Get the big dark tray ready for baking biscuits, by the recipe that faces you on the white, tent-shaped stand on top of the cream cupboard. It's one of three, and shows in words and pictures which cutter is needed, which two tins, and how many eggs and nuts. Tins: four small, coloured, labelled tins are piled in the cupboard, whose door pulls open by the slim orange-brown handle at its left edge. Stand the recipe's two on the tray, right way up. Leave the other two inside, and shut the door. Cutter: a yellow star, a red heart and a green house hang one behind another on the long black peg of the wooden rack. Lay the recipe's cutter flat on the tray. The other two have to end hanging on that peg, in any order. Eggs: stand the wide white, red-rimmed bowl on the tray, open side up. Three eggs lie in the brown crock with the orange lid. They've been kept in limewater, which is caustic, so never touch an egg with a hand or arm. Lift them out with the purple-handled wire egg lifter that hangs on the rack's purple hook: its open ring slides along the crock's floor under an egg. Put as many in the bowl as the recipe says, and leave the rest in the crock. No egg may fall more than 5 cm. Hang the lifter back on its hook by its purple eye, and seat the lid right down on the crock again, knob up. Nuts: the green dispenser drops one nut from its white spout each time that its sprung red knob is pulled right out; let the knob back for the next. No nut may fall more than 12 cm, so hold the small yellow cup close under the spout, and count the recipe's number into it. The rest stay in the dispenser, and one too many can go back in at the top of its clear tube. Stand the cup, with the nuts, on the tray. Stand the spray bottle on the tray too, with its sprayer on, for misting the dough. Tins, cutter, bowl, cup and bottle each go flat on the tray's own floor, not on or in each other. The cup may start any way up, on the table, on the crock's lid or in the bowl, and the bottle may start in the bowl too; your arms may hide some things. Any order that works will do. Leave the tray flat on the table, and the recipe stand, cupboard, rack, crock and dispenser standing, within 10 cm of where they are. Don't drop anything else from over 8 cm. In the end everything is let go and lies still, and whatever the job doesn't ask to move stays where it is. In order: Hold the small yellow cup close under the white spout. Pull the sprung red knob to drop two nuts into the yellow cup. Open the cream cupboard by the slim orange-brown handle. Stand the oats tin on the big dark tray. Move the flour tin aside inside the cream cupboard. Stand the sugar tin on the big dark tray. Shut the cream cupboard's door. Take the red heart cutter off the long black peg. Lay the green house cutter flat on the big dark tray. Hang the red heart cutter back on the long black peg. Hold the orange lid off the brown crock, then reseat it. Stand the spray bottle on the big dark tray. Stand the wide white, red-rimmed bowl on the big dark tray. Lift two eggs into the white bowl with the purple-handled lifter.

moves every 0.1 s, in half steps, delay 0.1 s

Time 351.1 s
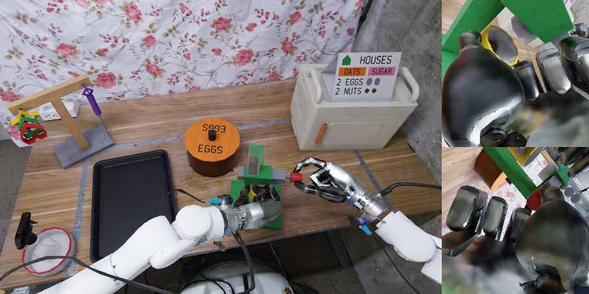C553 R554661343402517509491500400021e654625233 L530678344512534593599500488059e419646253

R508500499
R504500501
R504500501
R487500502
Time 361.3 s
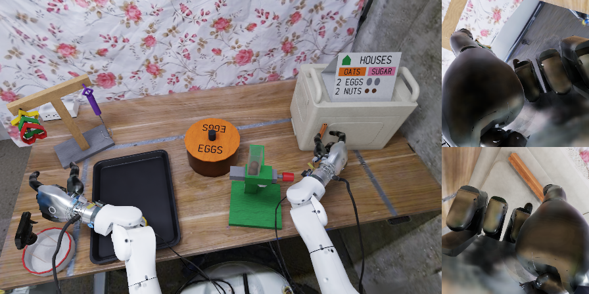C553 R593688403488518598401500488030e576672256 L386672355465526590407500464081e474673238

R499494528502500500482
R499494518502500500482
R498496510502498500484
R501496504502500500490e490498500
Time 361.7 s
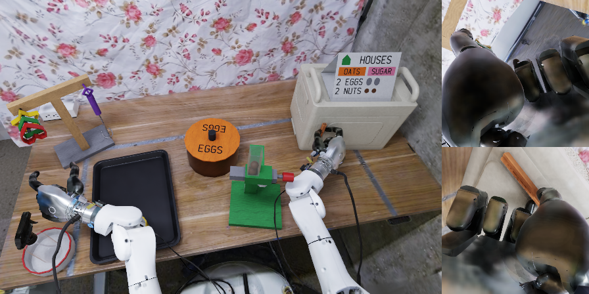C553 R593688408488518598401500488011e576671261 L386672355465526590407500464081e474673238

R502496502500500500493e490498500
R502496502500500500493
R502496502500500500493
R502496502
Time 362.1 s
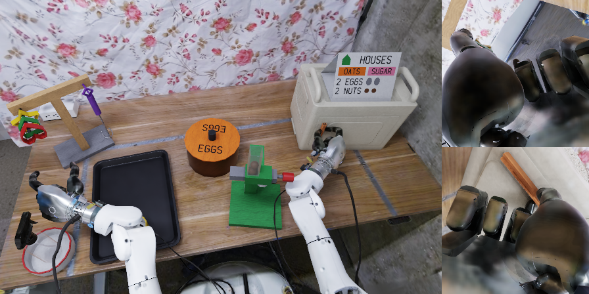C553 R593688408488518598401500488010e575671260 L386672355465526590407500464081e474673238

R502496502
R502496502
R502496502
R502496502
R502496502
R502496502
R502496502
R503496484502492500493
R504496466502484500493
R509496447502476500493
R513496435500472500493
R518496428500468500493
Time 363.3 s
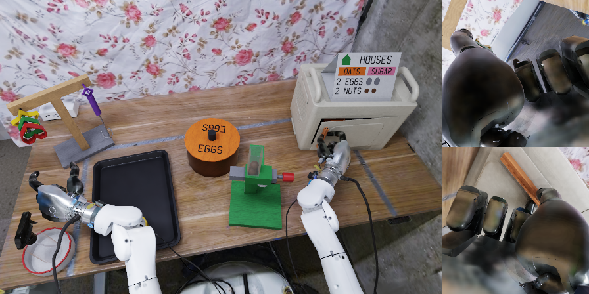C553 R593688401475518595403500475010e583673250 L386672355465526590407500464081e474673238

R523496425502468500493
R529498426502468498493
R532498428500468498493
R530498442500474498493
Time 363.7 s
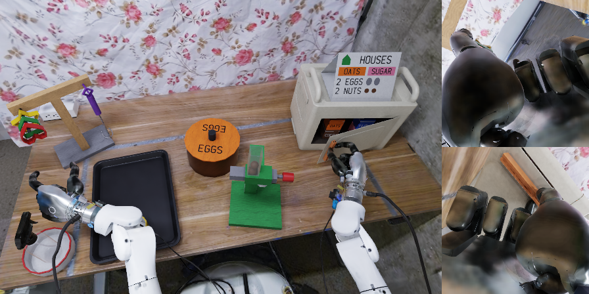C553 R597688387453517587412499453010e598671232 L386672355465526590407500464081e474673238

R528498454500480498493
R517498474500490498520
R510498491500498498520
R504496499500500500512
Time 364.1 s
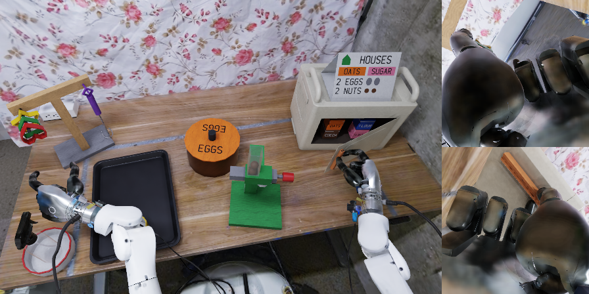C553 R601688379444518581418500443017e607667224 L386672355465526590407500464081e474673238

R500496500
R500496500
R498496502
R498496502
R507476485
R515458470
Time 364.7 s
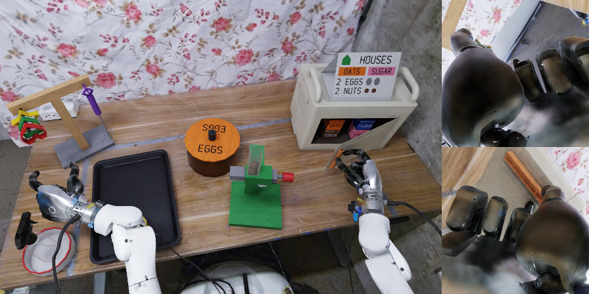C553 R602687379444518581418500443024e608666223 L386672355465526590407500464081e474673238

R531432471490492486500
R538418478480484472500
R532404503478480464500
R515416521474478461500
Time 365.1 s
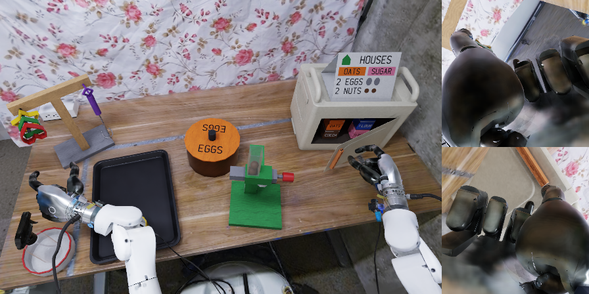C553 R607676374441534573423503436024e618660220 L386672355465526590407500464081e474673238

R495432542475478459500
R480444557476478459500
R467464565476476461500
R462478567474476461500e576416651
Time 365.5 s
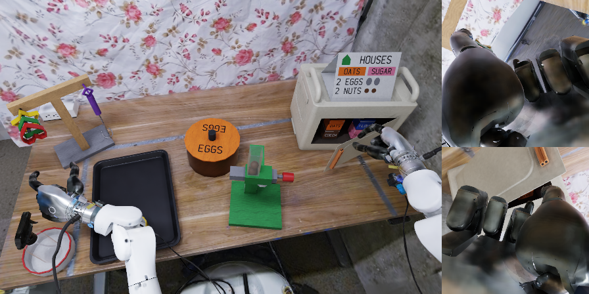C553 R606667382445564553436508424024e637650238 L386672355465526590407500464081e474673238

R468494559472478461500
R471498554472476461500
R481502537470476460500
R494502525470476460500
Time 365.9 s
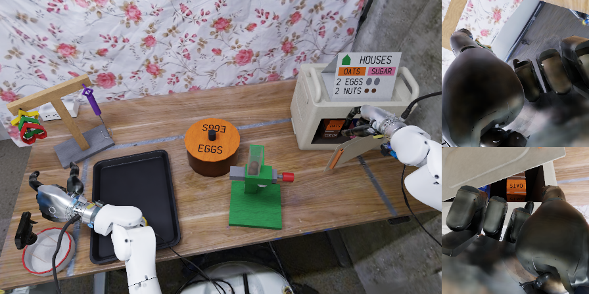C553 R600667392459586529452506413024e649632265 L386672355465526590407500464081e474673238

R501514516477480468500
R504526511482484475500
R502554500490492486500e487520518
R500568500497498495500e486548498
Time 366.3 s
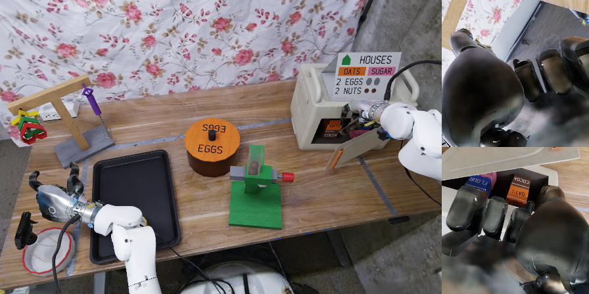C553 R601670395475596511463501407024e650619278 L386672355465526590407500464081e474673238

R504560476
R513534462
R525506447
R531502434e521504422
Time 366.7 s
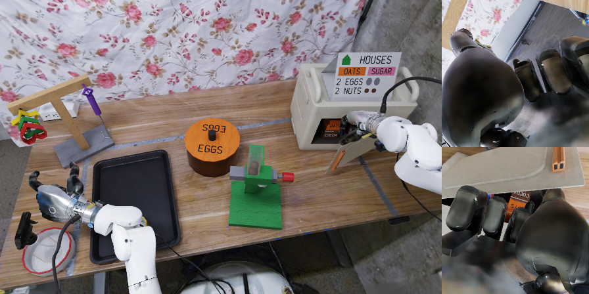C553 R603679390476597510463500407024e650623273 L386672355465526590407500464081e474673238

R541500426e516522405
R548502421
R560500421
R568500424
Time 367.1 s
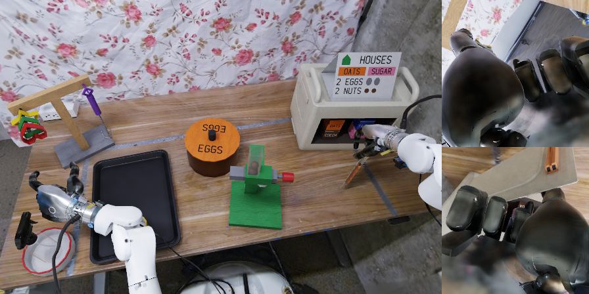C553 R611679376476597509464500407024e653626256 L386672355465526590407500464081e474673238

R579500430
R584500435
R590498446
R595498453
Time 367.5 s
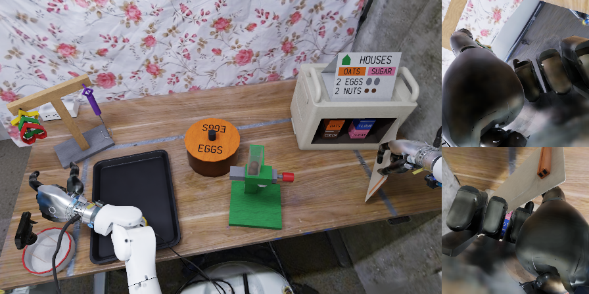C553 R626680363476597509465500406024e653629236 L386672355465526590407500464081e474673238

R594498463
R590498473
R570498483
R552498491
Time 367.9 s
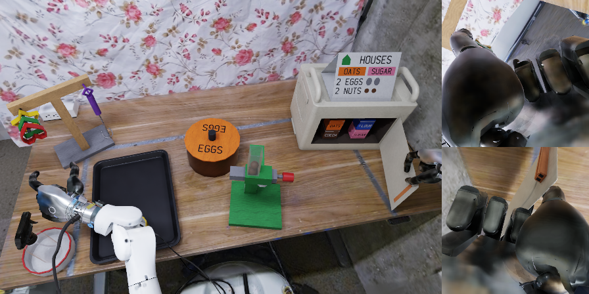C553 R644680356476597509464500407024e651628226 L386672355465526590407500464081e474673238

R525498496
R508498499
hold
R496500501
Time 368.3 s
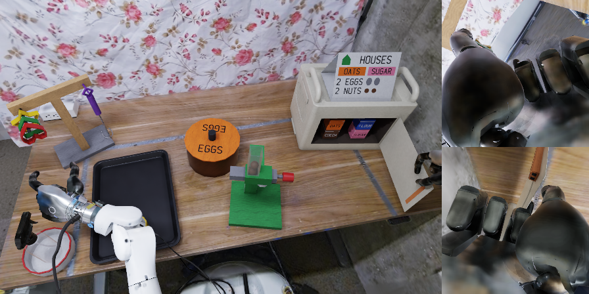C553 R649680355477597509464500407024e651628225 L386672355465526590407500464081e474673238

R496500501
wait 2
R473492505
R448484509504500503500
R438468530513510508500
R445456549522522514500
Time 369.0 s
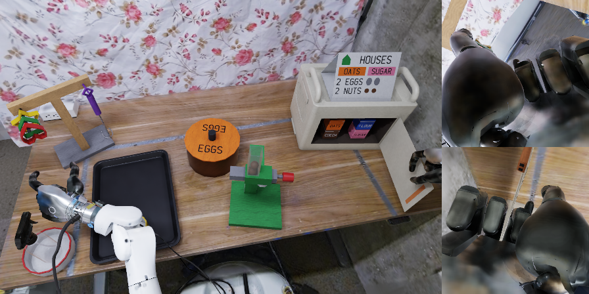C553 R643677357475596512462501408024e651629225 L386672355465526590407500464081e474673238

R442460567529528519514
R437470574533530522514
R433496574533532522519
R431514571532532524514
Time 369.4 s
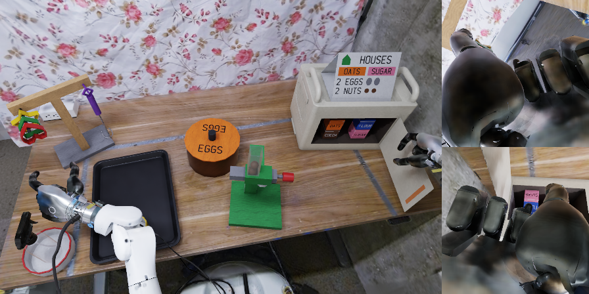C553 R635670370469587538441514420039e646639230 L386672355465526590407500464081e474673238

R428536567532530526518
R430546567530532525513
R433554562528532525516
R435554560529532523512
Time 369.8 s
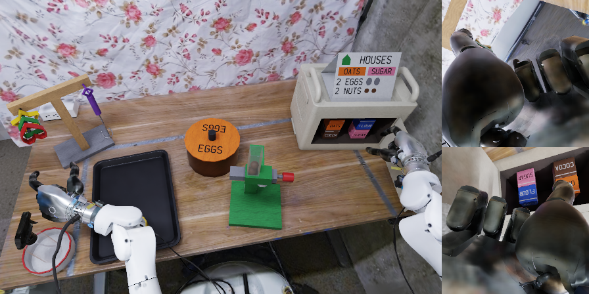C553 R624676384470569565421520442062e630657239 L386672355465526590407500464081e474673238

R442552555526534525509
R444546553526534525505
R449534552527534523500
R453532551525534522500
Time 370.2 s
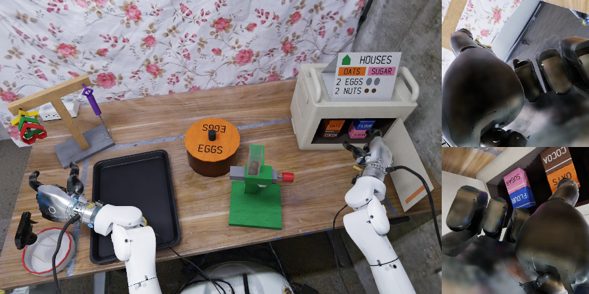C553 R615685394480549585406516468073e602671247 L386672355465526590407500464081e474673238

R457524548525534522500
R462518546523534522500
R472512536517528519500
R479506529514522515500
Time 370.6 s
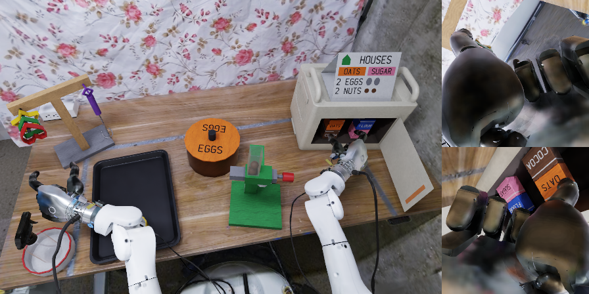C553 R608690402496532595400505494073e579672258 L386672355465526590407500464081e474673238

R493502517507512507500
R496502510
R504498503
hold
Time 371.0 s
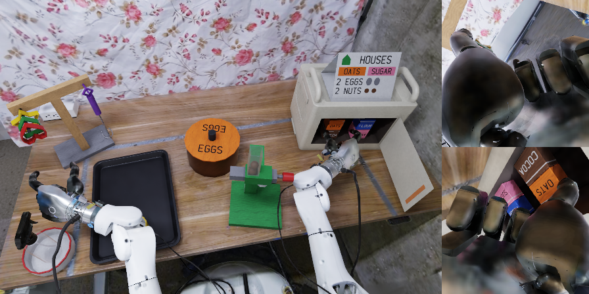C553 R606690405501528596400500501073e572670264 L386672355465526590407500464081e474673238

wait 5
R501500518
R502502537
R502498549
R503498551
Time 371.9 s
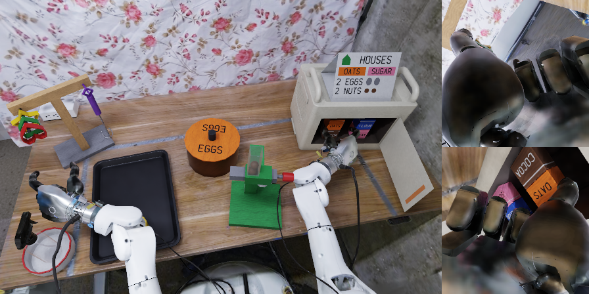C553 R606691410501528596400500502073e572669268 L386672355465526590407500464081e474673238

R502500545
R502500537
R501498520500498500460
R501498508500498500460
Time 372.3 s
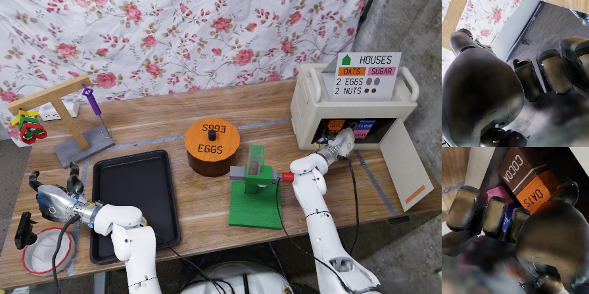C553 R606691417501528596400500501062e572667276 L386672355465526590407500464081e474673238

R500500502500500500460
R500500500500500500460
R500500500500500500460
R500500500502500500460
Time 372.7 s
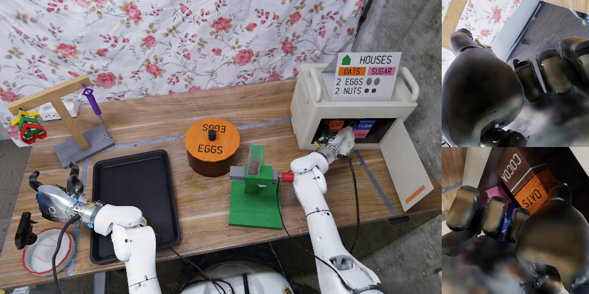C553 R606691418501528596400500501050e573667277 L386672355465526590407500464081e474673238

hold
hold
hold
hold
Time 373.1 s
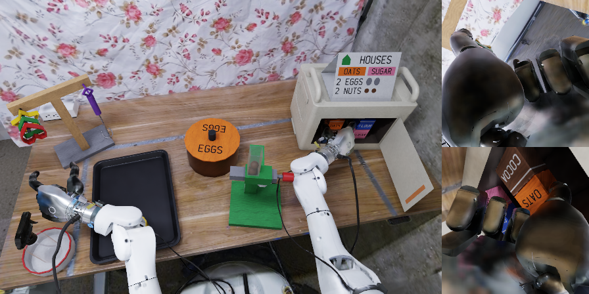C553 R606691418501528596400500501050e573667276 L386672355465526590407500464081e474673238

R501492484500498498490
R499486467500496500490
R498488441500486500490
R499490421500476498490
R492500403499466496490
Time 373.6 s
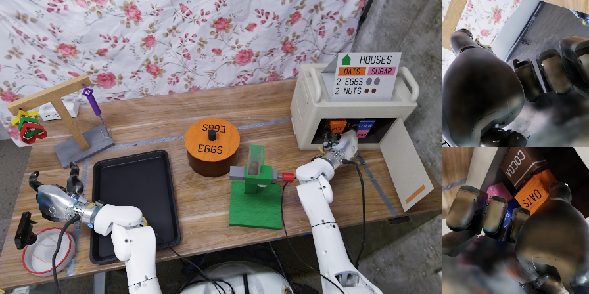C553 R606689410494527596400499494050e576670265 L386672355465526590407500464081e474673238

R479504399499460496490
R443506403499466496490
R419510405497474495490
R398510410497474495490
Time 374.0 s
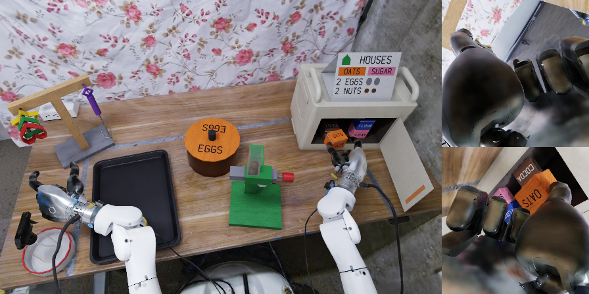C553 R600690392473529592404501471050e588673240 L386672355465526590407500464081e474673238

R402510408497474493490
R404512407497472493490
R405510405497470495490
R407510403497468493490
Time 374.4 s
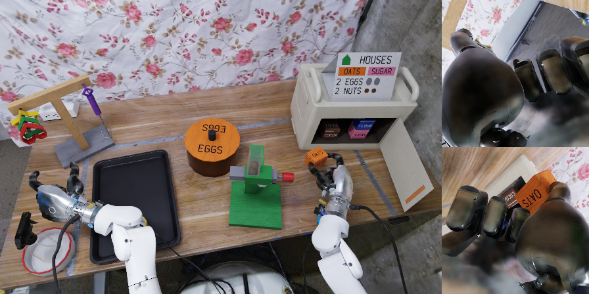C553 R581691374458531585411505454050e593669222 L386672355465526590407500464081e474673238

R409508403497468493490e558462433
R407510405497464493490
R404508407497462493490
R399510412497458491490
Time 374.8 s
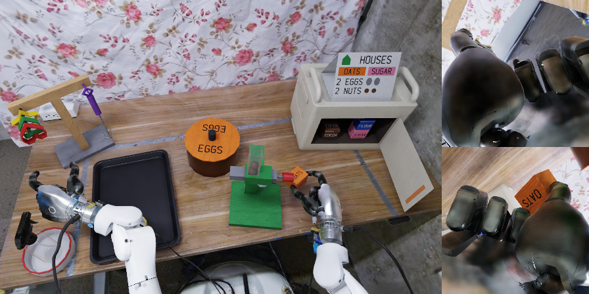C553 R563693355441535572425508435050e604661210 L386672355465526590407500464081e474673238

R396508417497454491490
R389506434498454489490
R383506450498454489490
R373504470497456491490
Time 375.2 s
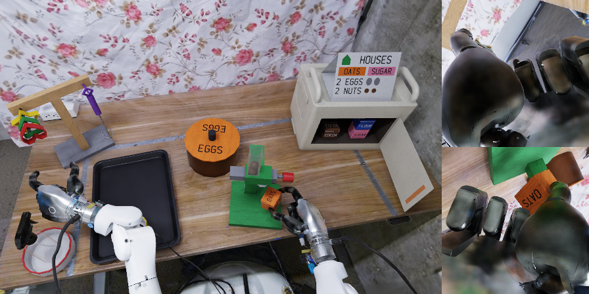C553 R541696340424541550450510414050e614657209 L386672355465526590407500464081e474673238

R372502486497458491490
R371504504497462493490
R374506515497466493490
R372504523497468493490
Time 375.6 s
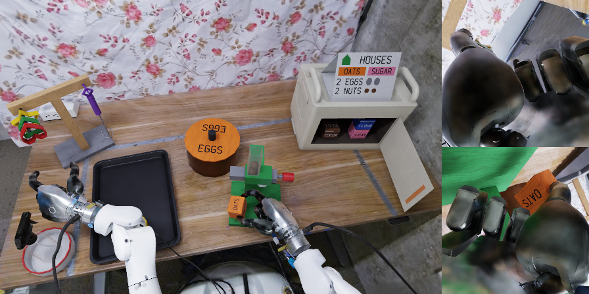C553 R516698338415547525477509403050e615662221 L386672355465526590407500464081e474673238

R372504527497472493490
R373504533497474495490
R372504535497474495490e438528611
R374504539497478495490
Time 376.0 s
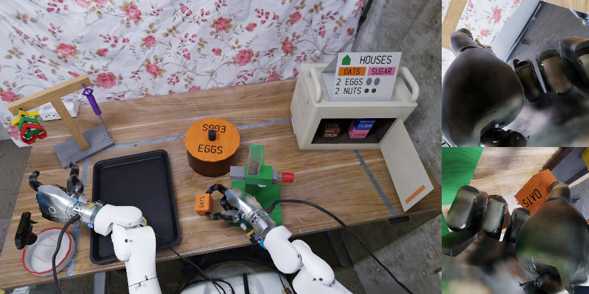C553 R491700343415552506497506400049e605670240 L386672355465526590407500464081e474673238

R372506539496478497490
R372506535494478497490
R378508538495480495490
R395512535496484497490
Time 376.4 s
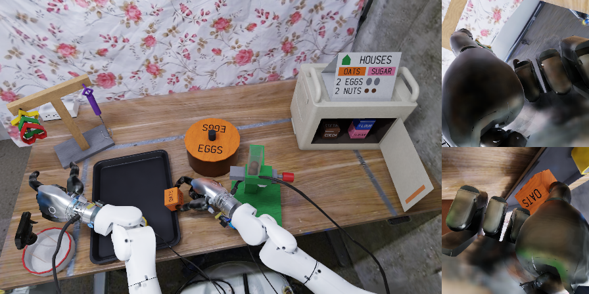C553 R467703350416554491511502401049e590672260 L386672355465526590407500464081e474673238

R414520528498486498490
R453536516498492498490
R481542507
R496536499
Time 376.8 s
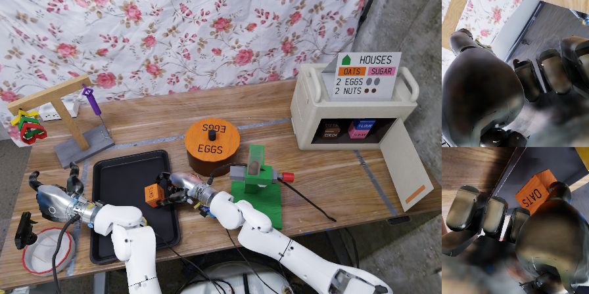C553 R453708355418554484519500402049e579669272 L386672355465526590407500464081e474673238

R498524498
R496506499500500500526
R498504498500500500526
R498504498500500500520
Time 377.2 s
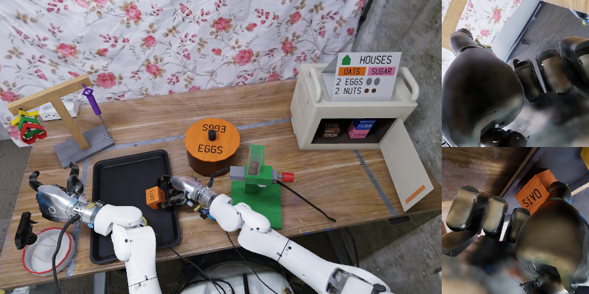C553 R452711355418554484519500402058e578669273 L386672355465526590407500464081e474673238

hold
hold
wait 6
R510474502
R518448503
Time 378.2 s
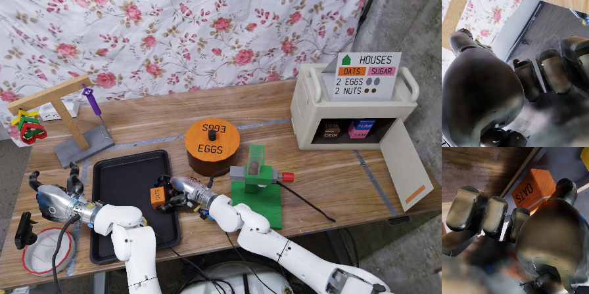C553 R452711355418554484519500402069e578669272 L386672355465526590407500464081e474673238

R546438494502508500500
R568444481504514503500
R595468457503522505500
R610484448503528507500
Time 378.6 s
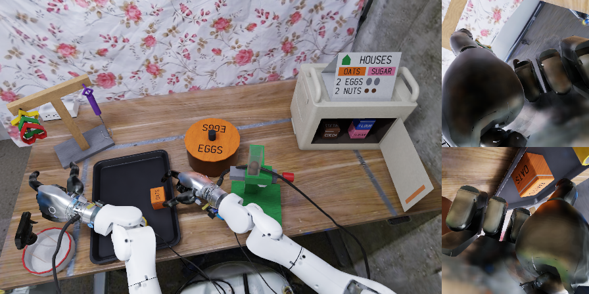C553 R462700352416554491512502401069e586671264 L386672355465526590407500464081e474673238

R620494441503532507500
R621494446503532507500
R624494452503534507500
R627498459503538507500
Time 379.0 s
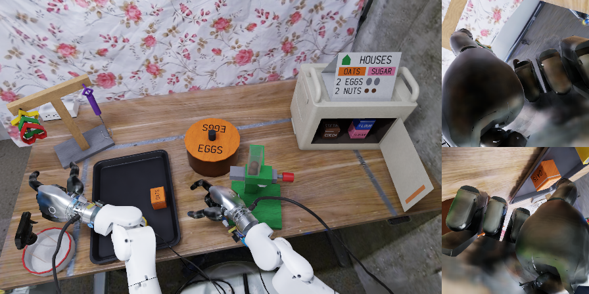C553 R485697342414549512490506401069e599671240 L386672355465526590407500464081e474673238

R629500467501540506500
R630500474501540506500e533460402
R632498488503542507500e522462417
R631500496501544508500
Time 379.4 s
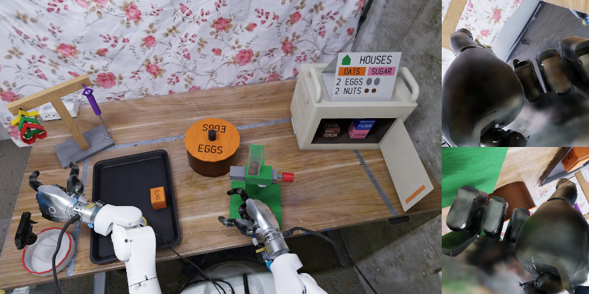C553 R511695338418543538462507408069e605665219 L386672355465526590407500464081e474673238

R628500512501544508500
R626498523503544509500
R623498537503544507500
R620502547501542506500
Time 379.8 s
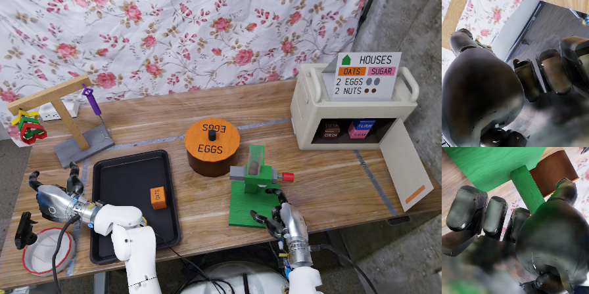C553 R536694341431537562435506425069e603660208 L386672355465526590407500464081e474673238

R618502557501540506500
R617500565503540505500
R613496572503536505505
R609496575501534504505
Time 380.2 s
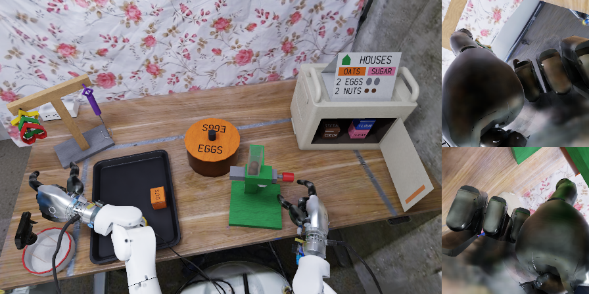C553 R559695352449533579416503446070e595662209 L386672355465526590407500464081e474673238

R610492580502532502500
R606492581504530503500
R608492581504530503500
R608492581502528502500
